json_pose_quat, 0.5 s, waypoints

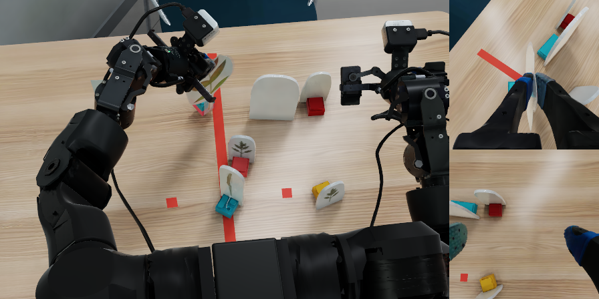R 393 -282 222, 67 -2 -74, -4 -100 -1, 92. L 463 -4 195, 40 -60 -69, -84 -54 -2, 1. Camera -154 39 1120, 44 -5 -90, -11 -99 0
{"right": {"position": [0.393, -0.282, 0.222], "rotation": [0.004, 0.932, -0.019, 0.362], "gripper": 0.092}, "left": {"position": [0.463, -0.004, 0.195], "rotation": [0.179, 0.804, -0.447, 0.349], "gripper": 0.001}}

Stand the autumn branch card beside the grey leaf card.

{"right": {"position": [0.393, -0.282, 0.221]}, "left": {"position": [0.395, -0.011, 0.210], "rotation": [0.051, 0.879, -0.255, 0.399], "gripper": 0.000}}
